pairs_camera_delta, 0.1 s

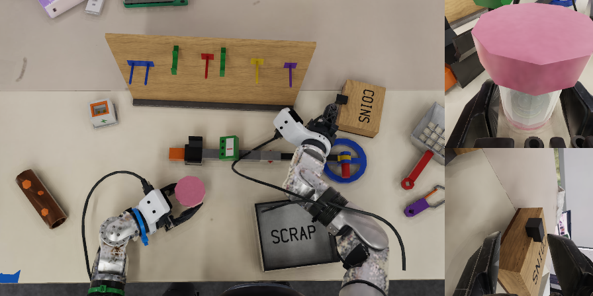R 216 -73 975, 37 -67 64, 36 -53 -77, 40. L -61 95 943, 82 -40 41, 52 82 -24, 46. Camera 959, 0 -29 -96

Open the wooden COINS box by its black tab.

R: position x=+4 y=-8 z=-7 rotation rx=+1.5 ry=+0.3 rz=+0.8 grip=-1 | L: position x=+0 y=+0 z=+0 grip=-45
